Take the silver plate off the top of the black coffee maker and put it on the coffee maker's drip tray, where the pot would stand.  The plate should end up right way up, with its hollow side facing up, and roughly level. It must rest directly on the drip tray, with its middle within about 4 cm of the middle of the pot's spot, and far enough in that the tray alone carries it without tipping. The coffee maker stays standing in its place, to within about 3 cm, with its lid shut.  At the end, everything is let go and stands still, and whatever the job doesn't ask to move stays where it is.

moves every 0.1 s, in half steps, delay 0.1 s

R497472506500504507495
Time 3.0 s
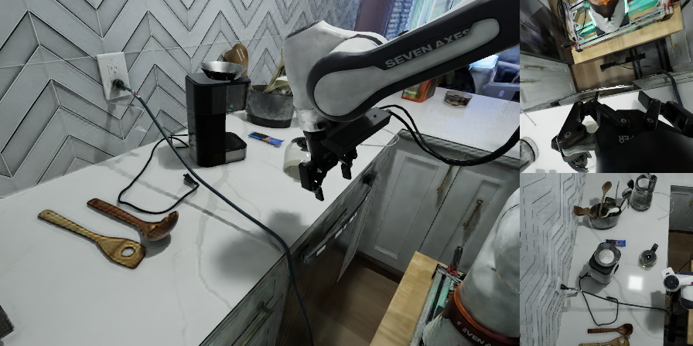C533 R551600382534594499423527442088e619495316

R493444511496506514495
R485404525494512525492
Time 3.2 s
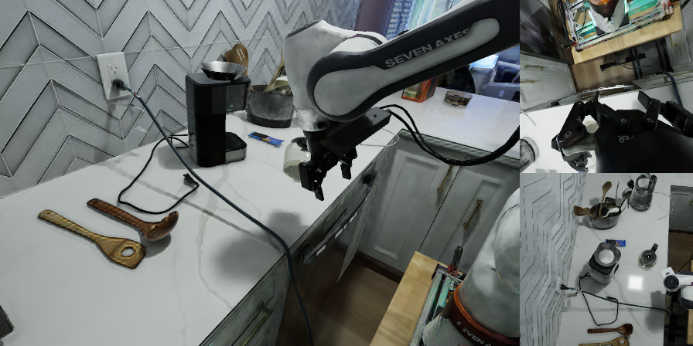C533 R550599382534594499423527442085e619495316

R481372534491514533500
R475356549489516537491
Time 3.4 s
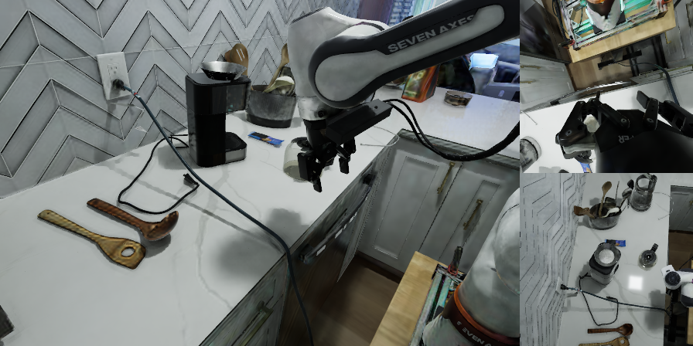C533 R548594384528596498420522444081e621495315

R473352560490514538495
R464364572487514538491
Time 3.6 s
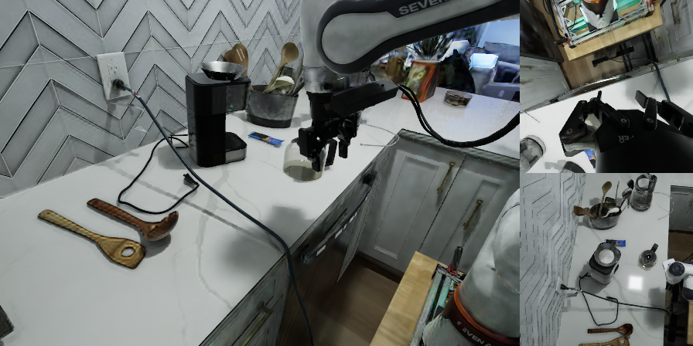C533 R546584389518598495416513448076e623495314

R457374581487514538495
R449390590486514536490
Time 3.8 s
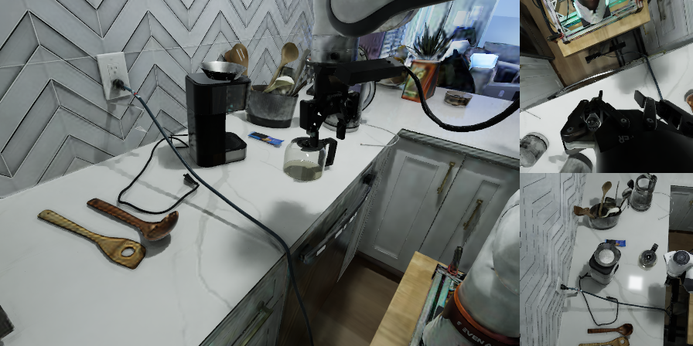C533 R543571396504600493412500452069e624495315

R443400601485514534494
R444422598487512529491
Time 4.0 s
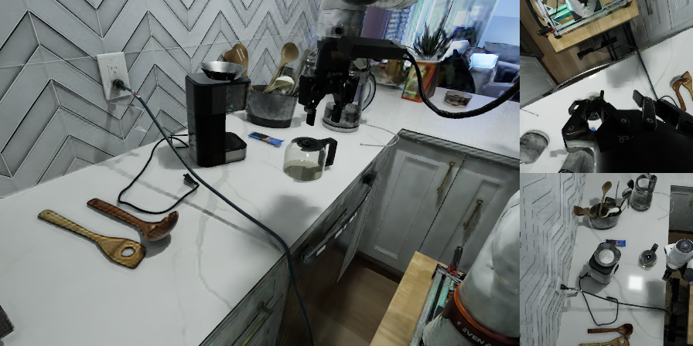C533 R540564400496600492411493455066e623495317

R446438594487510526500
R448448586488508523500
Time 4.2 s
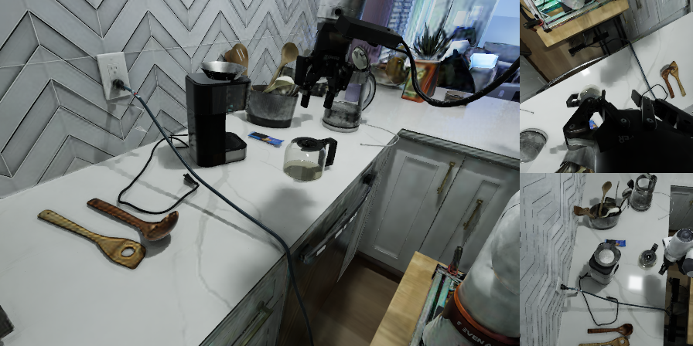C533 R536558408487599490410484459061e621494321

R462464562490504515500
R463466563490504515495
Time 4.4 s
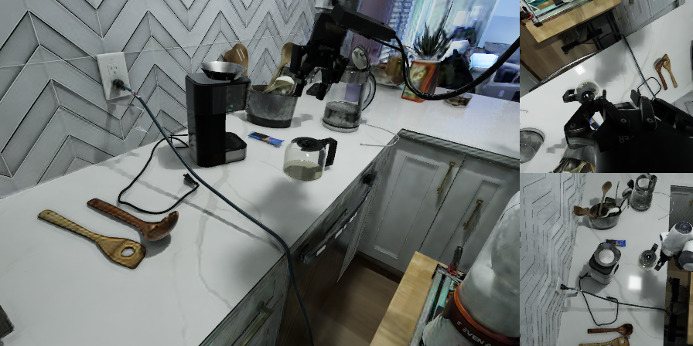C533 R532554415480597489410477462060e617494325

R462464566490506518495
R458460575490508522500
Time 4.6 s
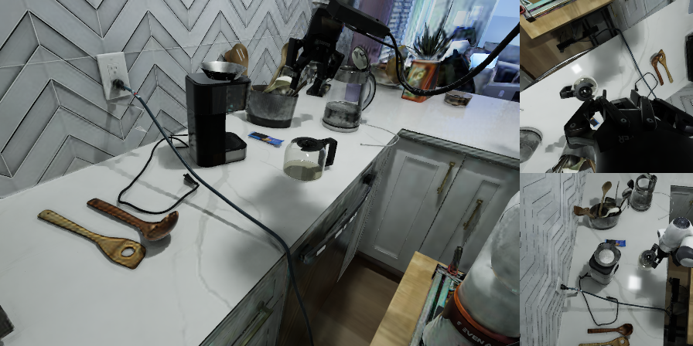C533 R530553418477597488411474464057e615494328

R469468562493504516500
R468472568493504516495
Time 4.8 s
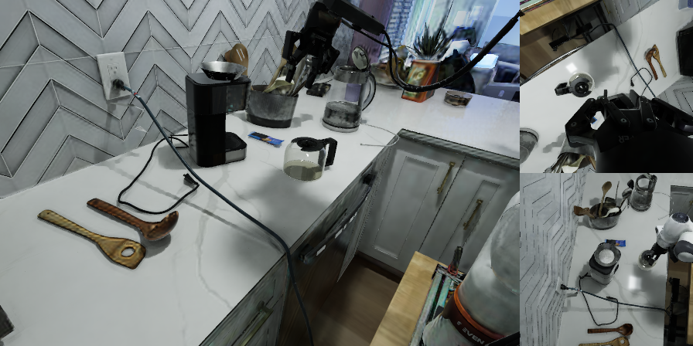C533 R527550423471595487411469466055e613494331

R461474572492504518495
R455470582492506521500
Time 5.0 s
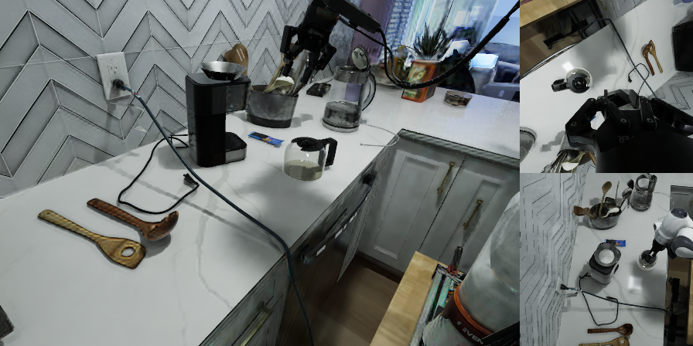C533 R524548428466593486412463469050e610494335

R466478569494504517500
R464482572494504517495
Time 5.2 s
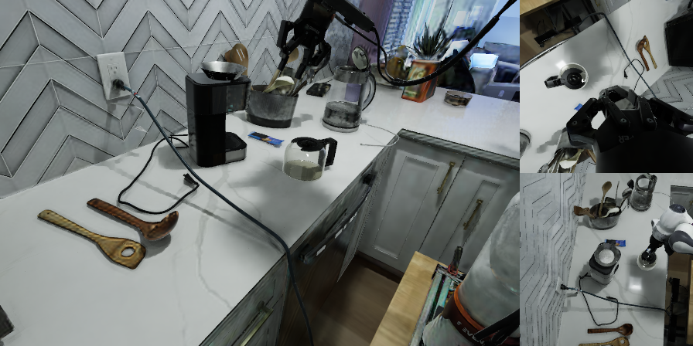C533 R522547432462591486413459471050e608495337

R458482575495506519495
R453480586494506522500
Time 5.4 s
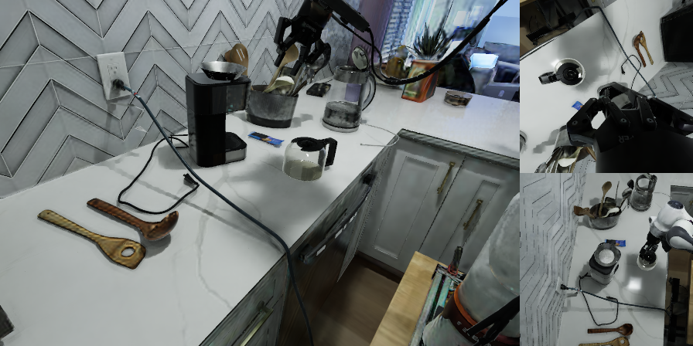C533 R519546436458590486415455473047e606496341

R465484571496504516500
R462488578496506516500
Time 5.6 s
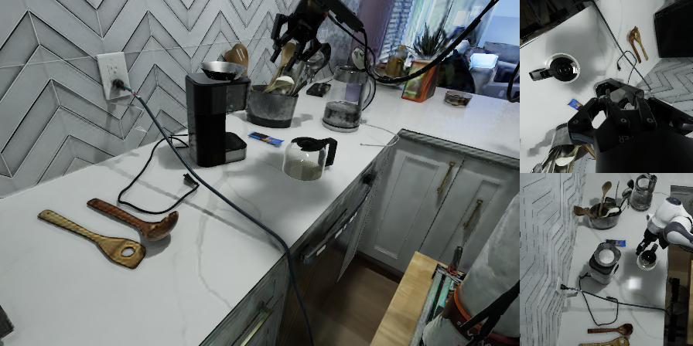C533 R516544441453587485417451475045e603497344

R458490583495506519500
R455488586494506522500
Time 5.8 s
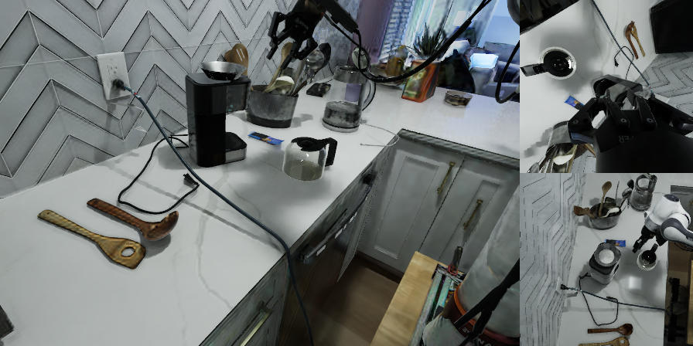C533 R514544446449585485418447478045e601498348

R465492574497504518500
R469496569498502513491
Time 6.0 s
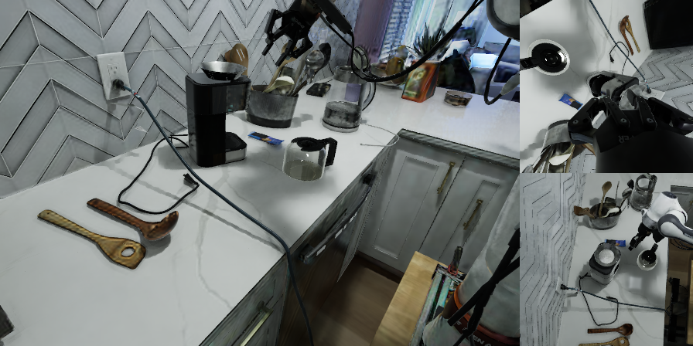C533 R511543451444582485421442480045e598499352

R472496558498502508491
R473496553500500507493
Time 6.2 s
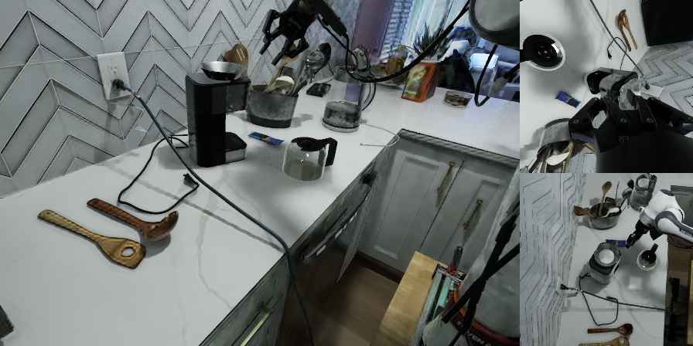C533 R509543456441580486422440482039e596501355

R478496545
R483496538
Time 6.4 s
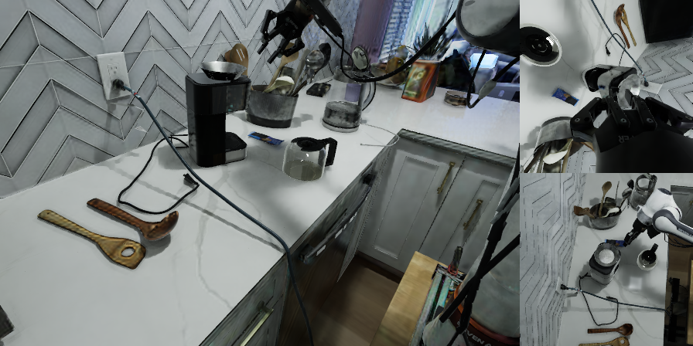C533 R507543460440579487423438482036e594503359

R486496531498498504500
R487496526
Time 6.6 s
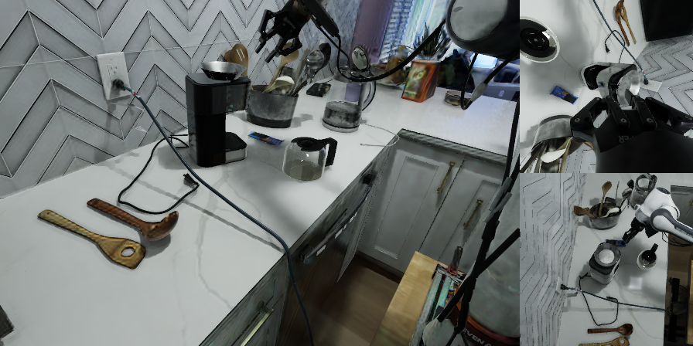C533 R506543461440579487423438482036e593504360

R491496524
R490496522498500504500
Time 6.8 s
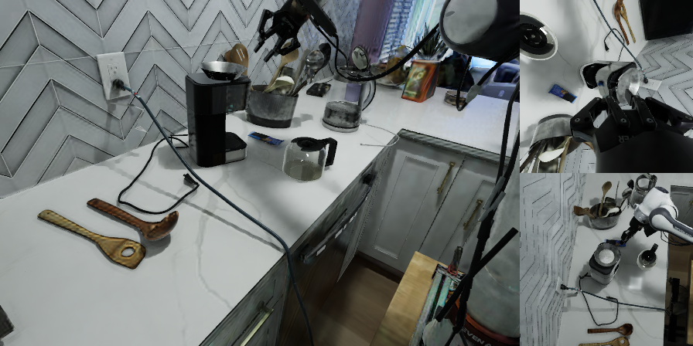C533 R505543463439578487424438482036e592505362

R492496521
R493498516
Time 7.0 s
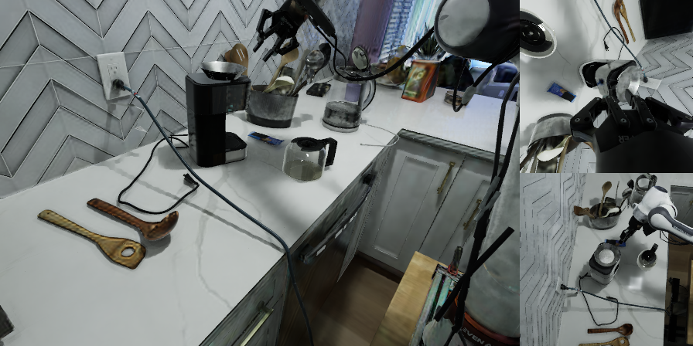C533 R504543465439578487424437482036e592506363

R497498511
R497498506
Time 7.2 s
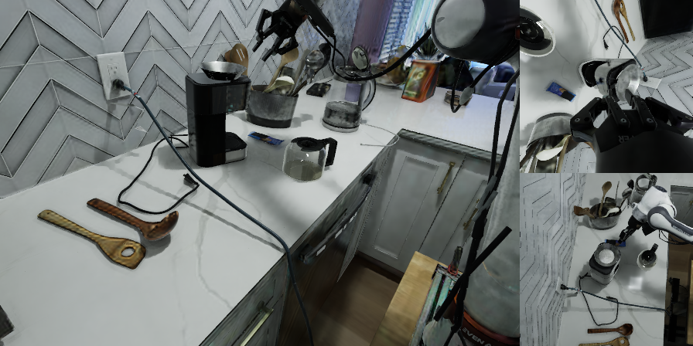C533 R504543465438578488424437482036e591506364

R498496504
R499496503
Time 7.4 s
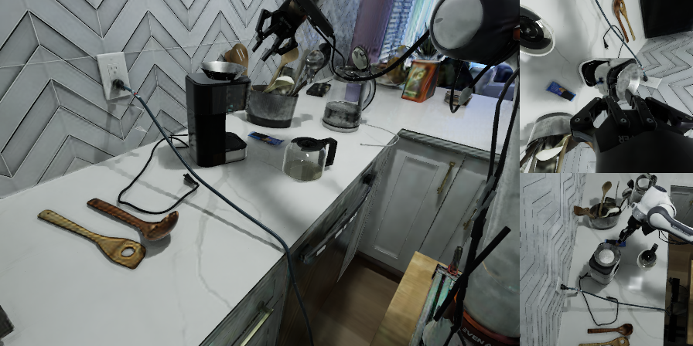C533 R503543466438578488424437482036e591507364

R499496503
hold
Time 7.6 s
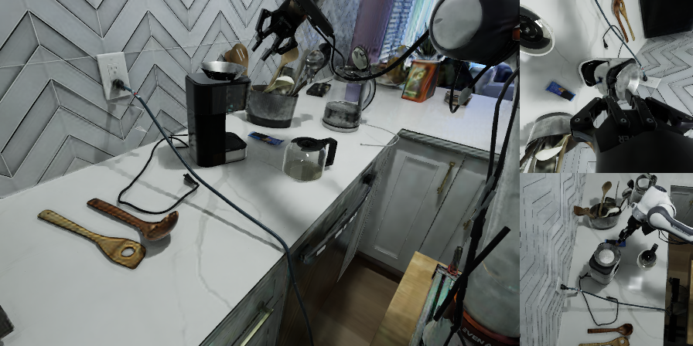C533 R503543466438577487425437482036e591507364

hold
hold
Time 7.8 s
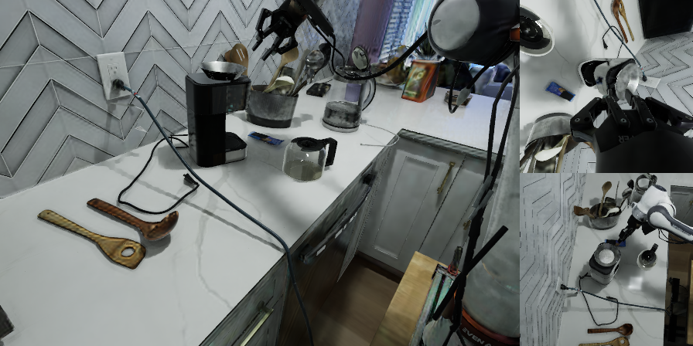C533 R504543466438577487425436482036e591507365

hold
hold
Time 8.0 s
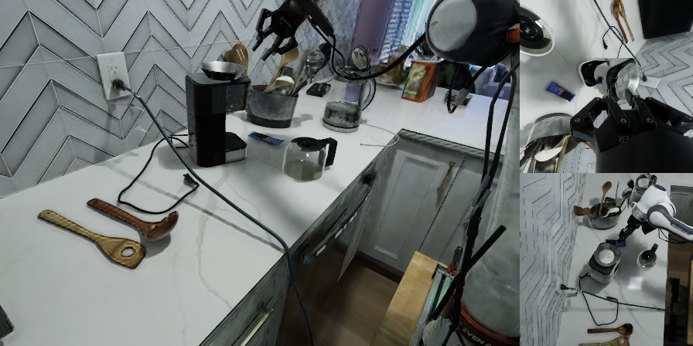C533 R503543466438577486425436482036e591508365

hold
hold
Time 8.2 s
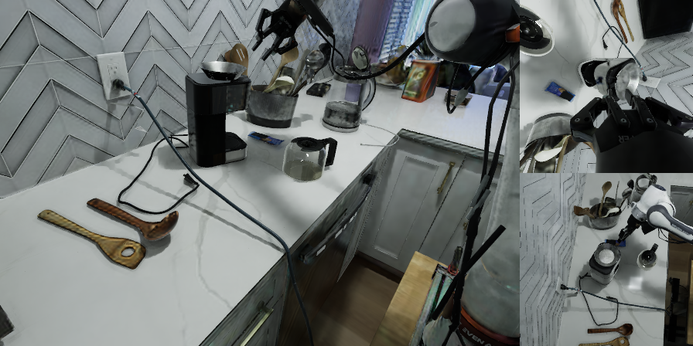C533 R503543466438577486425436483036e591508366

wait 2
R488514495
R477528493
R464542491498502501500
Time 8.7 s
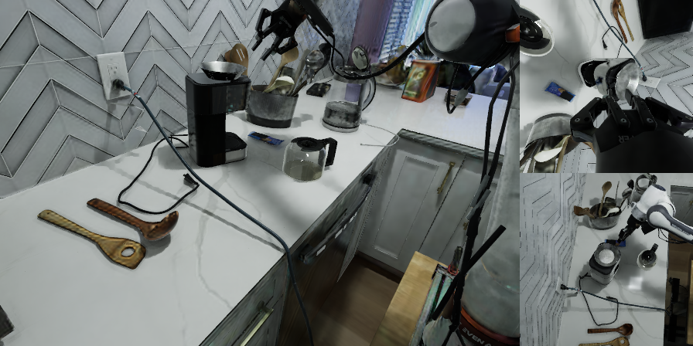C533 R503543466438577486425436483036e590508366

R458552492
R458552495
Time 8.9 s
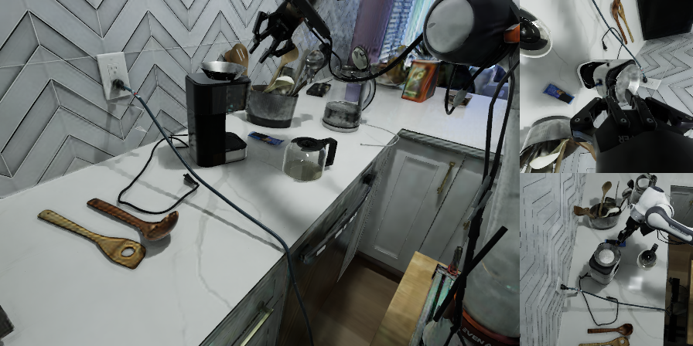C533 R501545465438577485425436483036e590508366

R461548497503506501500
R468538498503506501500
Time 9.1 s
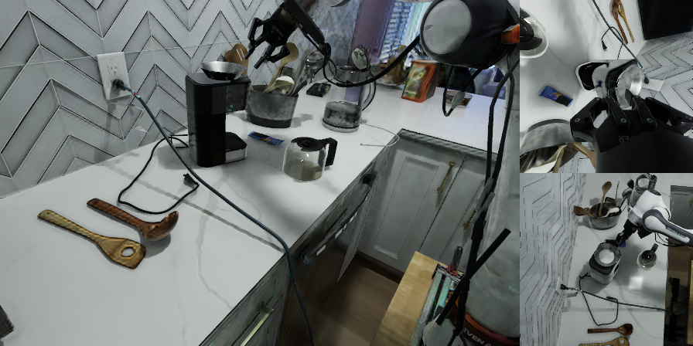C533 R498549465438577484425436484036e589509366

R476532498503506501500
R483524498504504502494
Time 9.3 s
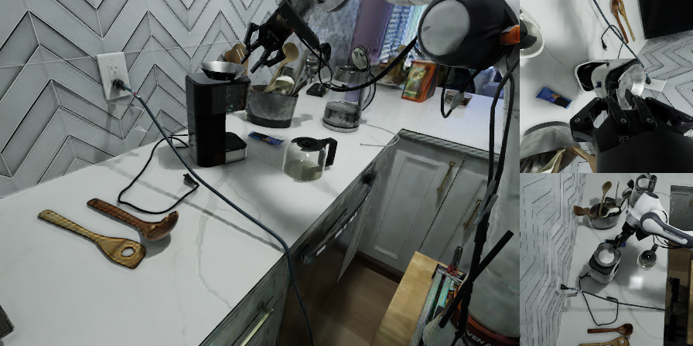C533 R495552464438577484425436484036e588509366

R488518500505504501494
R491512501505504501487
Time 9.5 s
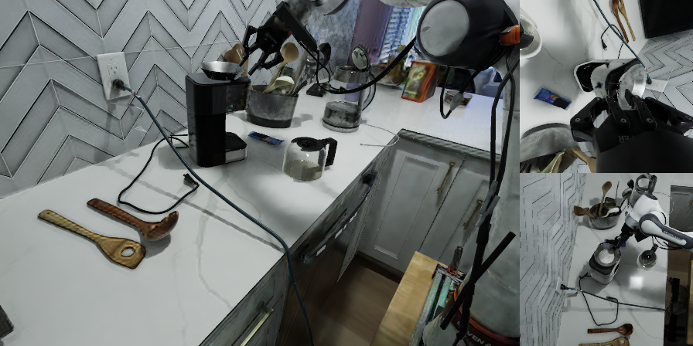C533 R494553464438577484424436484032e587509366

R496508500505504501493
R496508500505502501494
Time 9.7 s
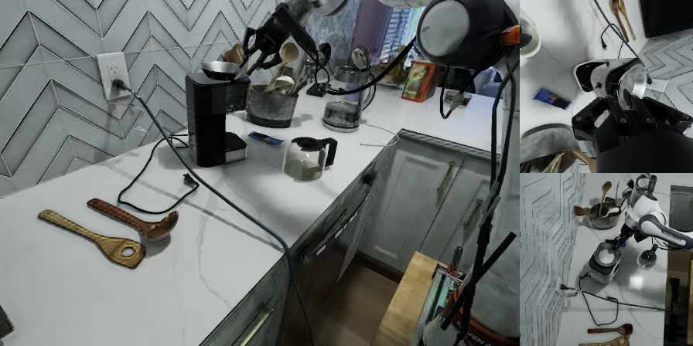C533 R494554464438577485424436485024e587509366

R497506499
R497506499
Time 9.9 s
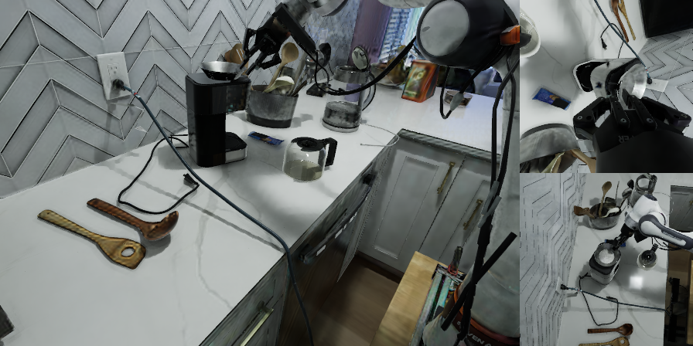C533 R494554464438577485424436485022e587509366

R499506498
R501502495
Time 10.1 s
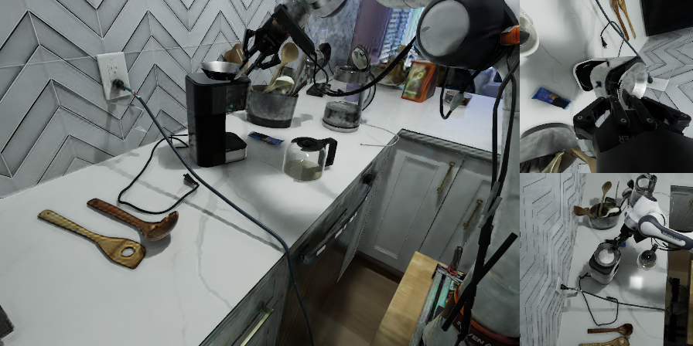C533 R493554465438577486424436485022e587509366

R505498493
R506496494
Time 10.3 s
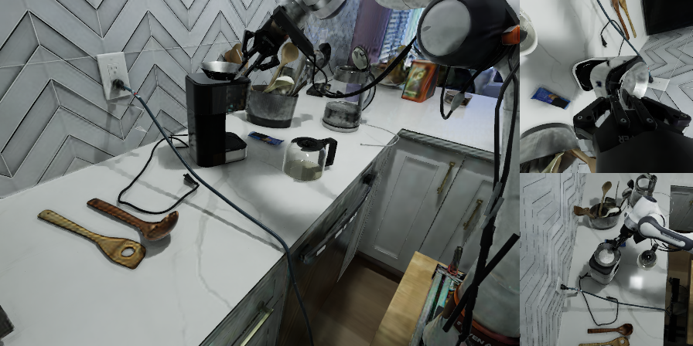C533 R493555465438577487425436485022e587509365

R507496496
R503498498
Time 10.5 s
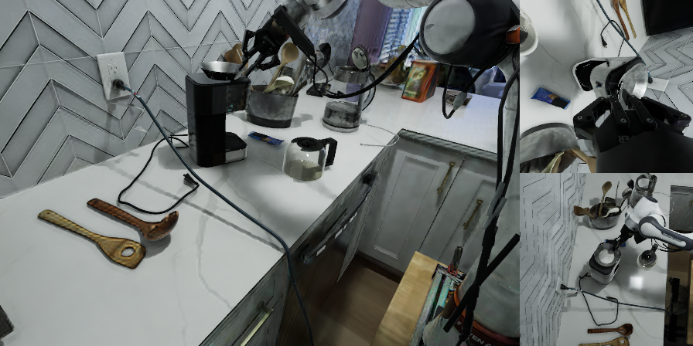C533 R493555464437577487425436484022e587508365

R501502502500500500492
R499502503499500498492
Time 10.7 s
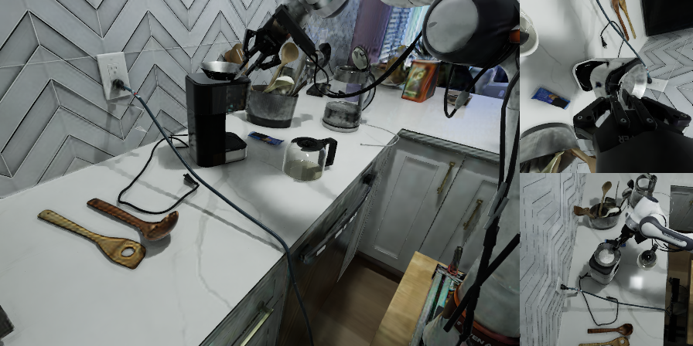C533 R493554464437577487425436484021e588508364

R499502503499500498494
R499502503
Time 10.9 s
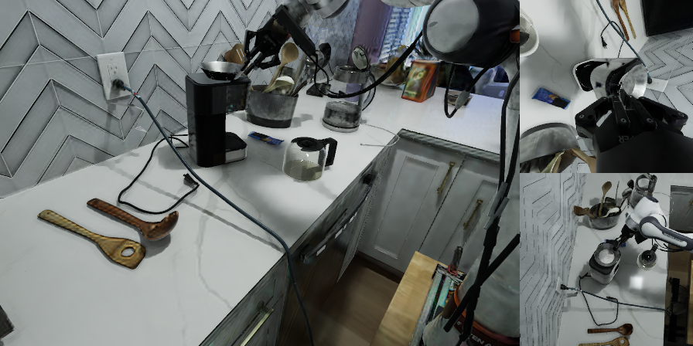C533 R493554464437577487425436484014e588508364

R499502503
R499502503
R499502503
R499502503
R499502503
R499502503
R499502503499500498486
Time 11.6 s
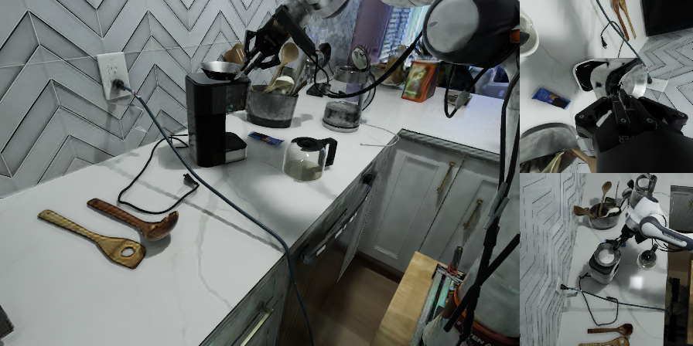C533 R493554464437577487425436484014e588508364

R499502503499500498486
R499500503500500500488
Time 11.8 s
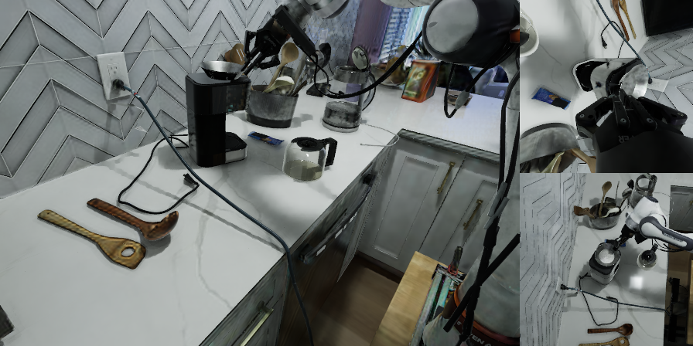C533 R493554464437577487425436484009e588508364

R499502503499500498493
R501502502499500498493
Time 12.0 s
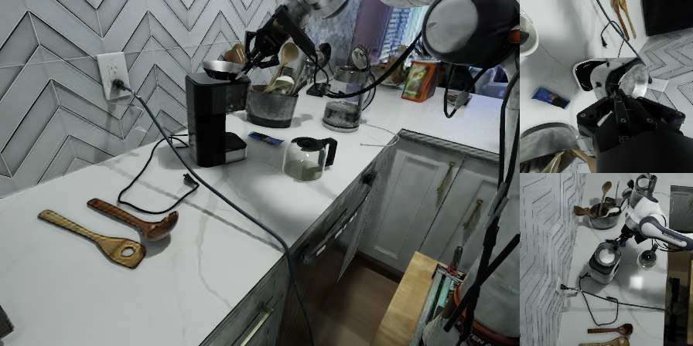C533 R493554464437577487425436484006e588508364

R501502502499500498494
hold
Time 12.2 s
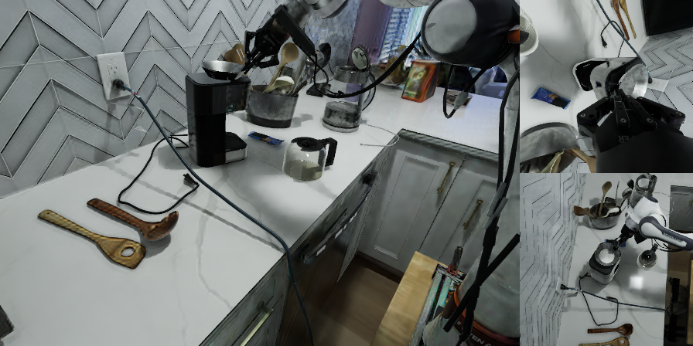C533 R493554464438577487425436484006e587508364

hold
hold
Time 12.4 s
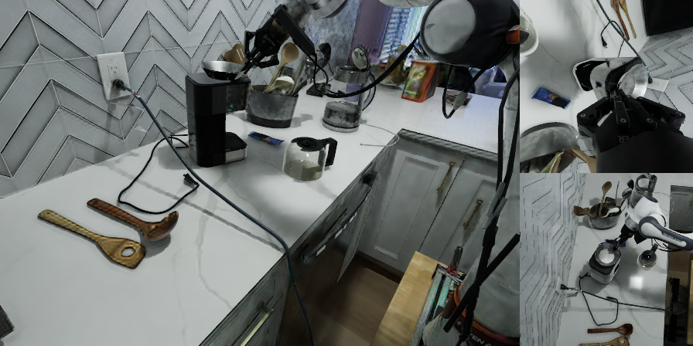C533 R493554464438577487425436484006e587508365

hold
R504490500
R505478501
